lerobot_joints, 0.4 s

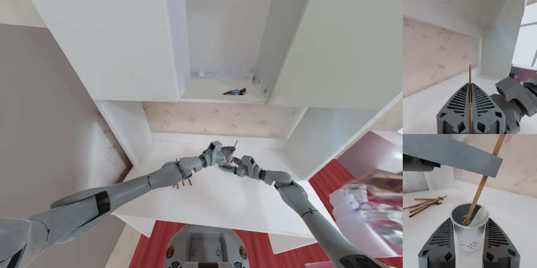R joints -60 -25 -3 -86 10 -1 45, 546 -131 56, 63 68 -37, 73 -68 1, 101. L joints 24 38 64 -103 -41 4 2, 543 -168 188, 56 -80 -22, -82 -58 1, 5. Base. Camera 55 23 699, 78 1 -63, 0 -100 -1
{"right_j1.pos": -59.6, "right_j2.pos": -25.5, "right_j3.pos": -2.7, "right_j4.pos": -85.9, "right_j5.pos": 9.7, "right_j6.pos": -0.6, "right_j7.pos": 44.5, "right_grip.pos": 84, "left_j1.pos": 24.4, "left_j2.pos": 38.5, "left_j3.pos": 64.4, "left_j4.pos": -103.5, "left_j5.pos": -40.8, "left_j6.pos": 4.4, "left_j7.pos": 2.2, "left_grip.pos": 5, "forward.pos": 0.0, "left.pos": 0.0, "turn_left.pos": 0.0}

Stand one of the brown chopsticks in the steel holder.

{"right_j1.pos": -59.6, "right_j2.pos": -25.5, "right_j3.pos": -2.7, "right_j4.pos": -85.9, "right_j5.pos": 9.7, "right_j6.pos": -0.6, "right_j7.pos": 44.5, "right_grip.pos": 80, "left_j1.pos": 25.6, "left_j2.pos": 37.9, "left_j3.pos": 63.5, "left_j4.pos": -103.4, "left_j5.pos": -39.5, "left_j6.pos": 4.7, "left_j7.pos": 2.1, "left_grip.pos": 19, "forward.pos": 0.0, "left.pos": 0.0, "turn_left.pos": 0.0}
